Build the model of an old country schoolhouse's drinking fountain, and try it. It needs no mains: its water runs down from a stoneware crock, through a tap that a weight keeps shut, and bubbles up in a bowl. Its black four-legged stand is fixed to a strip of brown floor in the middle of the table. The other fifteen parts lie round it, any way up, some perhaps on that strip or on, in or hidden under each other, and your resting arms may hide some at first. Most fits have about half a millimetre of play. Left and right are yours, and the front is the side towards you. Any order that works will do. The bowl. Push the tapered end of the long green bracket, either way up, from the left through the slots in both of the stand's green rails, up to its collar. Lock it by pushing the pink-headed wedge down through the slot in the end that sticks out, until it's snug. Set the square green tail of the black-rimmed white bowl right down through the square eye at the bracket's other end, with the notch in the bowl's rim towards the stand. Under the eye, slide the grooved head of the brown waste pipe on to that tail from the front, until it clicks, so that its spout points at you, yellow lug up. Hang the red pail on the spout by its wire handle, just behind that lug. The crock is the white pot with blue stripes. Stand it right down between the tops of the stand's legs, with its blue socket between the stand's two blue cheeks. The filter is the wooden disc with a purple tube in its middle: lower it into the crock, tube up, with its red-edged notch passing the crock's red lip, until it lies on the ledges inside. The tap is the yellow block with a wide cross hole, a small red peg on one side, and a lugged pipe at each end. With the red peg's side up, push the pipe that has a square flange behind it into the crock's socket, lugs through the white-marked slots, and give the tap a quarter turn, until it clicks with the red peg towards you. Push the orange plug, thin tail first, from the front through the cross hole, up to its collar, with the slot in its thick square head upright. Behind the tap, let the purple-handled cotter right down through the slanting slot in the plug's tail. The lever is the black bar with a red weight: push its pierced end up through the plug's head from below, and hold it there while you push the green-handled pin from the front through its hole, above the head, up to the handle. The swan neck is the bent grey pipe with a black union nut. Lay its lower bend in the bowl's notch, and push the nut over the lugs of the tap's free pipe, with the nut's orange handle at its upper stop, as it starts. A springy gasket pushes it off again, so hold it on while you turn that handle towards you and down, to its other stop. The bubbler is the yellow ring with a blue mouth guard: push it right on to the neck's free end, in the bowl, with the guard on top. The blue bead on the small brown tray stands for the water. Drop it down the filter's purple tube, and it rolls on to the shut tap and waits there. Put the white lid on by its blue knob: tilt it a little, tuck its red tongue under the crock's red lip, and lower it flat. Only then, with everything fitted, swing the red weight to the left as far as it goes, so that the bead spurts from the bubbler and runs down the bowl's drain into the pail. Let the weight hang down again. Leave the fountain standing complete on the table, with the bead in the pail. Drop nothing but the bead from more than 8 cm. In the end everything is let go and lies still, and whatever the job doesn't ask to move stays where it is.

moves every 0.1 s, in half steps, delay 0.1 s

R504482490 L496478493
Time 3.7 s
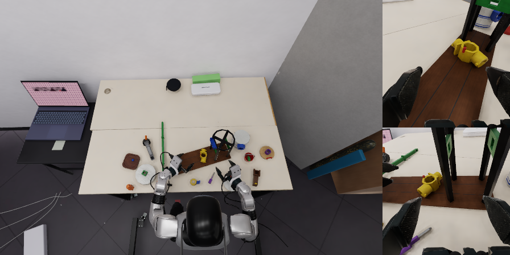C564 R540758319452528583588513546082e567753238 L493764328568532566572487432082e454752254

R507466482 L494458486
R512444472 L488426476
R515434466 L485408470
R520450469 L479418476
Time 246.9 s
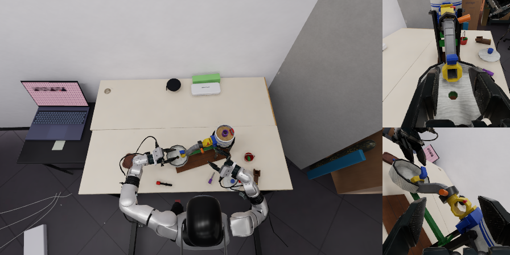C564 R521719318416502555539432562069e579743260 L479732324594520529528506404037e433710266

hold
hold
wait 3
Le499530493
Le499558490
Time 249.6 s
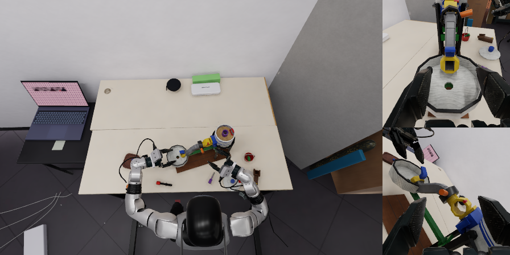C564 R521719318416502555539432562069e579743260 L474733320589529536539498408056e433727259

L451504464477468517500
L445504467479466515500
L442502467480466517500
L435500468483466517500
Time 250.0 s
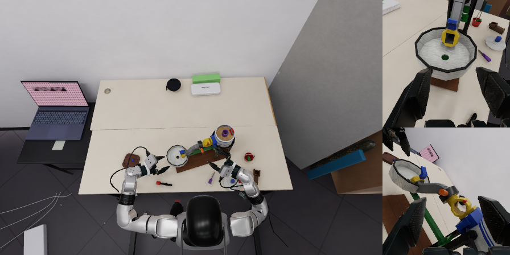C564 R521719318416502555539432562069e579743260 L464737313576545547557489419056e429721248

L432500468484464518500
L427498468487462518500
L427498465487462518500
L448494478494474514500
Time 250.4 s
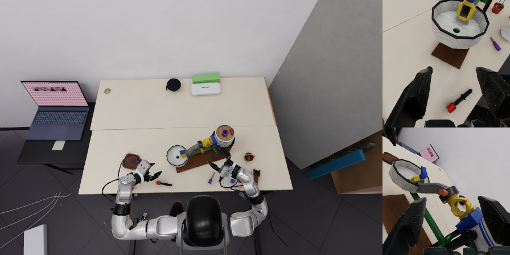C564 R521719318416502555539432562069e579743260 L453739306560558555574487434056e428718240

L445498478493472513500
L435508471491468514500
L444510474491472511500
L441510474493470513500
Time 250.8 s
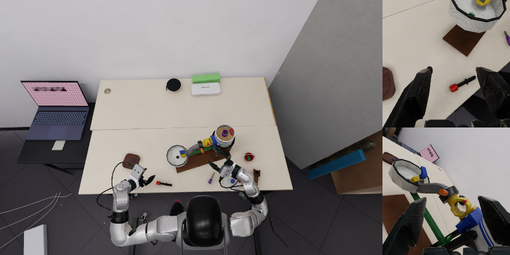C564 R521719318416502555539432562069e579743260 L444740301547565560584489447056e428718234

L435514468490466513500
L441518468490470510500
L440520470493470510500
L434528467491466511500
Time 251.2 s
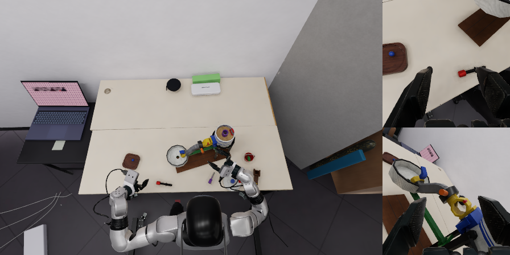C564 R521719318416502555539432562069e579743260 L436742296533570563592491461056e430719229

L441528468491468508500
L441534468490470510500
L437542467490468510500
L441542468491468508500
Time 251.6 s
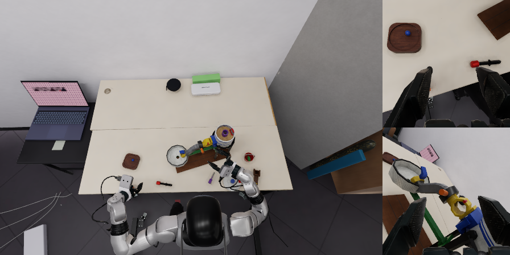C564 R521719318416502555539432562069e579743260 L427748291519574565598494479056e431721225

L448542473491472508500
L456542473490474507500
L459542473489478506500
L465536476490480504500
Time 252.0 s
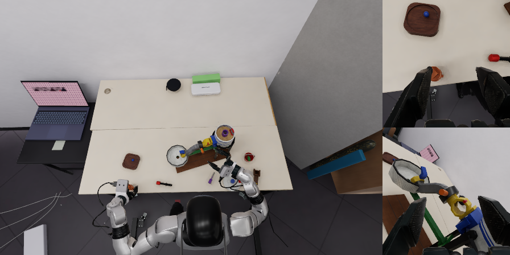C564 R521719318416502555539432562069e579743260 L419754287506576564600497494056e433724223

L469532480491484503500
L479522484494488503500
L482520487494490503500
L483518489494492503500
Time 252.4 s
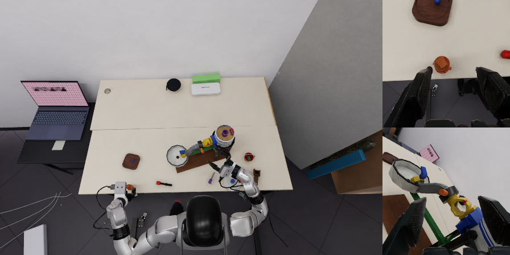C564 R521719318416502555539432562069e579743260 L417757286502578563600498500056e434726222

L483520486493492501500
L482522484493490501500
L482522484494490503500
L483520486494490503500
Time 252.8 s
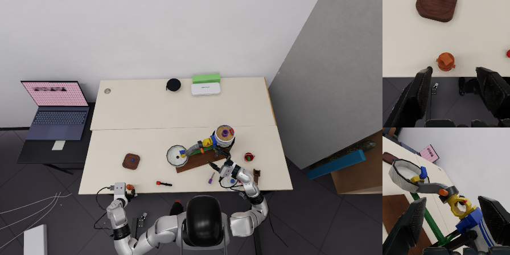C564 R521719318416502555539432562069e579743260 L415760285499579562600498504056e434726222

L486514489494494503500
L490510490496496501500
L493508490
L493506493
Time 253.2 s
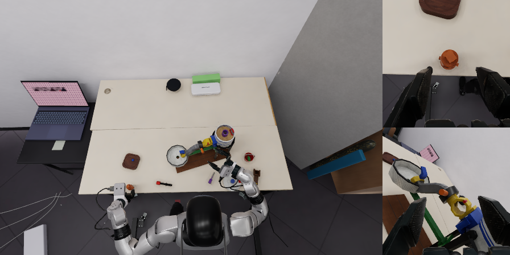C564 R521719318416502555539432562069e579743260 L415760285498579562600499505056e435727222

L493506493
L492506491
L493506493
L496504496
hold
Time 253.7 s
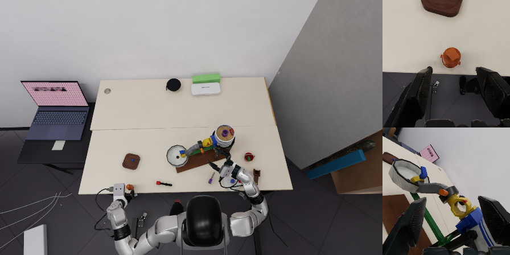C564 R521719318416502555539432562069e579743260 L414761284497579561600499506056e435727222

hold
hold
L498514510
L497526520
L498526518
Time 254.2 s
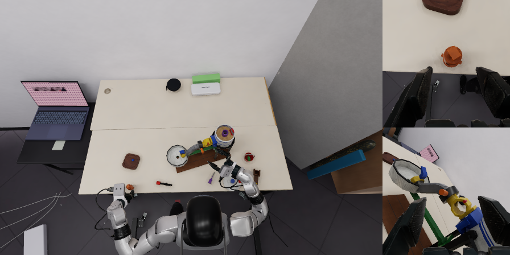C564 R521719318416502555539432562069e579743260 L414763286497580560600499506056e434728223

L498524516497500500500
L500522514
L498522516
L498518513
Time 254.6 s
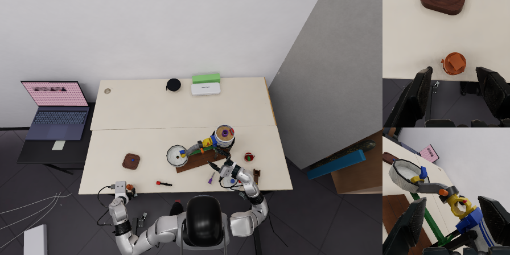C564 R521719318416502555539432562069e579743260 L413767288497580559600499506056e434729225

L500516511
L500514511
L501514513
L501512510
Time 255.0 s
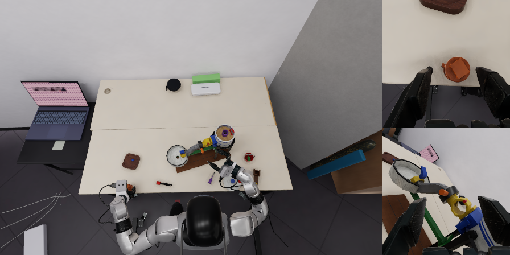C564 R521719318416502555539432562069e579743260 L413769289497581559600500506056e434730227

L501508507
L501504504
L503500503500500500460
L504500504500500500460
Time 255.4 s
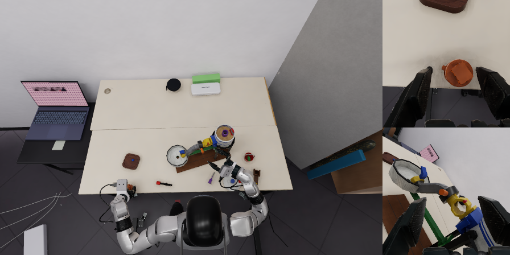C564 R521719318416502555539432562069e579743260 L413771290496581559600500506043e434731227

L504500504501500499472
L504498504501502499486
L504498501501502499486
L503498503500502500486
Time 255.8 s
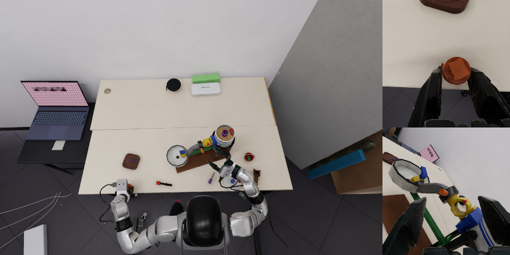C564 R521719318416502555539432562069e578743260 L413771290497581559600500506030e434731228

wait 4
R494508494494498503474 L500480500
R489518489490494507474 L500460500
R480530477480490514485 L503452500503500497490
R475536469474486517500 L508458503503500494490
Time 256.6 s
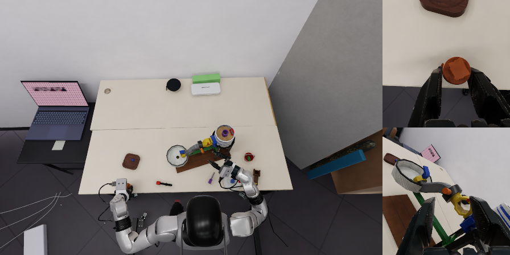C564 R520722317415503553540437567045e578744258 L413766290496581558600501506030e433729228

R474538462472486519500 L525478503504504484490
R471536459472486519500 L542490506505508476490
R472530457471486522500 L561498508507512468490
R472526457471486522500 L571500509507514462490
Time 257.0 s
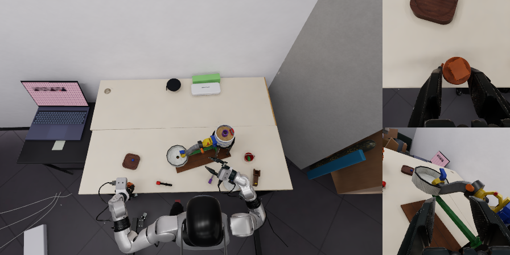C564 R516729311412501547541455579045e575748252 L419763291508580560599490501030e433728228

R474524459470486524500 L576500509509516458490
R474522459470488524500 L581498508508518456490
R475520457471488525500 L579496507506516455490
R476518456471490525500 L579492507508516453490
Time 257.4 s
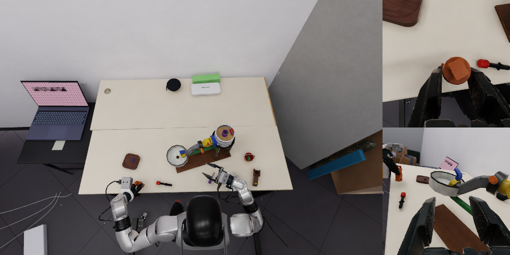C564 R512734304409497542541476588045e573751247 L432762293532572562594467490030e433731229

R478512457471490525500 L581490505508516453490
R478508457470490527500 L579490504508516453490
R478506460469492528500 L579486504508518456490
R481504460469492528500 L576484504508516456490
